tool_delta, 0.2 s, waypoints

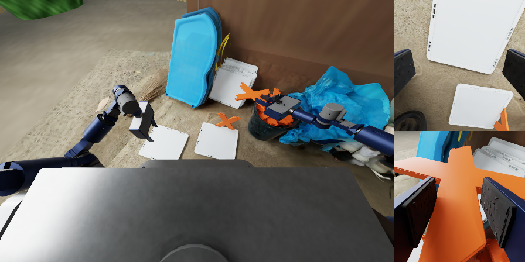R 367 563 516, -52 35 78, 83 0 56, 41. L -246 630 330, 5 100 0, 8 -1 100, 86. Base. Camera 906, 0 88 47, 100 0 0

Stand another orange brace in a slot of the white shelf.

R500500500500500500459 B503509512
